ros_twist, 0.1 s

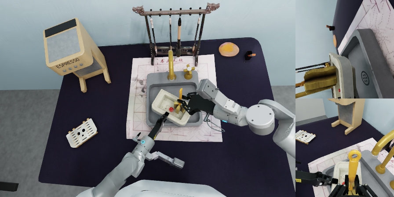R 367 -26 265, 40 78 -48, 89 -45 1, 10. L 333 40 115, 82 -45 -35, -30 17 -94, 23. Camera 156 -4 860, 33 17 -93, 7 -99 -16

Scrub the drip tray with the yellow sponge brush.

right_twist: {linear: {x: 0.020, y: 0.092, z: 0.034}, angular: {x: 0.04, y: 0.00, z: 0.02}}
right_gripper: {position: 0.000}
left_twist: {linear: {x: 0.000, y: 0.000, z: 0.000}, angular: {x: 0.00, y: 0.00, z: 0.00}}
left_gripper: {position: 0.000}
